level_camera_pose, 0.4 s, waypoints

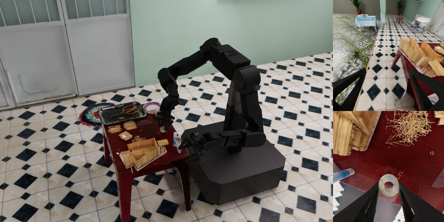R -19 1162 1511, -18 97 -19, -69 1 72, 45. L 90 1094 1191, -88 36 -30, -33 -3 94, 99. Camera 1223, 0 56 83, 100 0 0
R495791628482597481431501572045 L523773548412536470467497594099

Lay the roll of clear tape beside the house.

R500795623483597480424500565039
